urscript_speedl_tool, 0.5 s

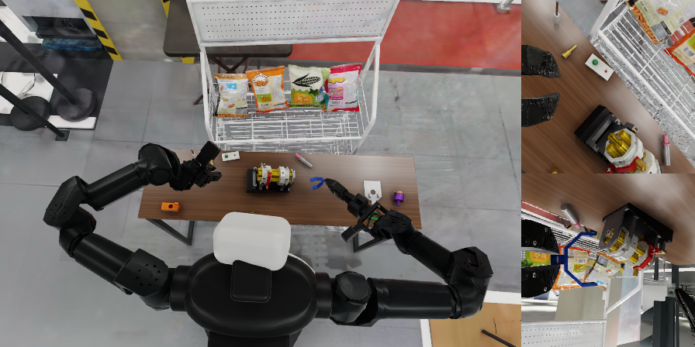R 252 1150 390, -66 22 72, -21 -97 10, 13. L -179 1139 432, 25 89 38, 71 10 -70, 20. Camera 1327, -1 94 35, 100 1 0

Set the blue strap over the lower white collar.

speedl(in_tool([0.015, 0.034, 0.032, -0.19, 0.21, -0.48]), a=5) # right
rq_move(255) # right
speedl(in_tool([0.000, 0.000, 0.000, 0.00, 0.00, 0.00]), a=5) # left
rq_move(204) # left
